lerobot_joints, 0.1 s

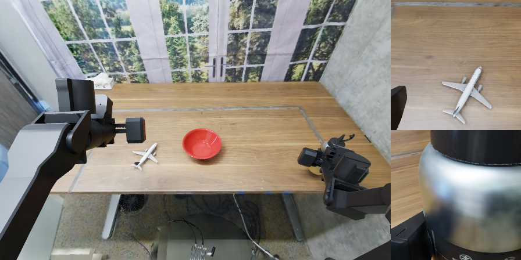R joints -25 97 27 53 0 0, 383 -433 106, 87 -41 -28, -43 -90 0, 49. L joints 1 71 73 -44 -1 0, 354 260 282, 75 3 -66, 3 -100 -1, 86. Camera -4 43 650, 69 0 -73, -2 -100 -1
{"right_j1.pos": -25.4, "right_j2.pos": 97.1, "right_j3.pos": 27.5, "right_j4.pos": 53.2, "right_j5.pos": 0.0, "right_j6.pos": 0.1, "right_grip.pos": 57, "left_j1.pos": 1.1, "left_j2.pos": 70.7, "left_j3.pos": 73.2, "left_j4.pos": -43.9, "left_j5.pos": -1.0, "left_j6.pos": 0.0, "left_grip.pos": 100}

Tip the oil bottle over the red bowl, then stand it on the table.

{"right_j1.pos": -25.5, "right_j2.pos": 100.4, "right_j3.pos": 26.7, "right_j4.pos": 57.4, "right_j5.pos": -0.2, "right_j6.pos": 0.1, "right_grip.pos": 20, "left_j1.pos": 1.1, "left_j2.pos": 70.7, "left_j3.pos": 73.2, "left_j4.pos": -43.9, "left_j5.pos": -1.0, "left_j6.pos": 0.0, "left_grip.pos": 100}
